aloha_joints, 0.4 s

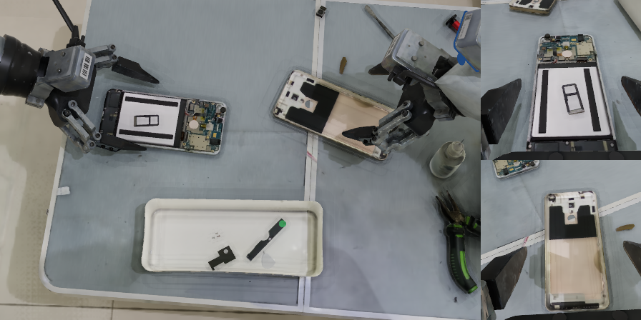R joints -27 44 -12 91 15 -39 -56, 517 -120 60, 22 58 -79, 93 -38 -1, 88. L joints 21 -52 15 -52 -24 -13 83, 506 132 26, -8 -86 -50, -100 9 0, 89. Camera 147 19 872, 34 0 -94, 3 -100 1
[0.369, -0.916, 0.261, -0.912, -0.414, -0.233, 1.442, 0.87, -0.474, 0.775, -0.206, 1.596, 0.260, -0.684, -0.970, 0.87]

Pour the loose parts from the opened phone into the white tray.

[0.370, -0.925, 0.266, -0.898, -0.407, -0.243, 1.435, 0.87, -0.474, 0.775, -0.206, 1.596, 0.260, -0.684, -0.970, 0.87]
